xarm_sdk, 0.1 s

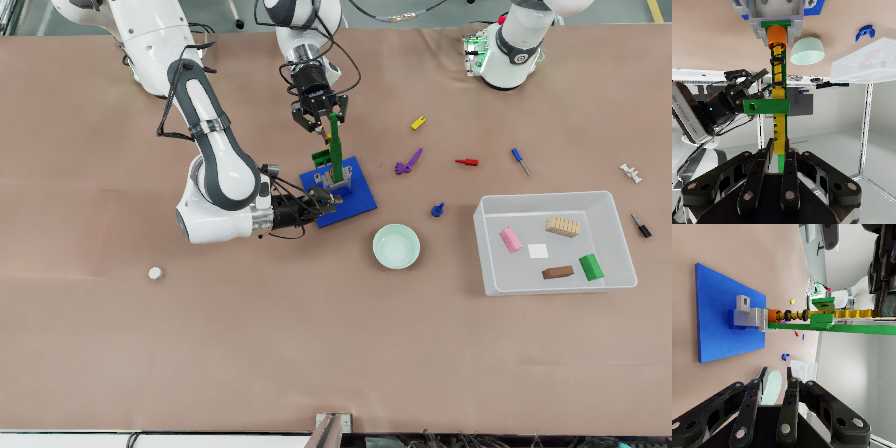R 494 12 144, -32 81 -49, -24 43 87, 30. L 384 11 269, 95 31 -1, -31 95 0, 17. Camera 871 50 1022, -35 -4 -94, 0 100 -4
right.set_servo_cartesian([494.1, 11.8, 144.4, 119.2, 3.2, -156.6])
right.set_gripper_position(299)
left.set_servo_cartesian([384.2, 11.0, 268.7, -170.0, 89.7, -152.2])
left.set_gripper_position(173)

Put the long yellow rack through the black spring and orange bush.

right.set_servo_cartesian([494.1, 11.7, 144.3, 119.2, 3.2, -156.6])
right.set_gripper_position(297)
left.set_servo_cartesian([384.1, 11.1, 263.6, -173.5, 89.8, -155.7])
left.set_gripper_position(0)
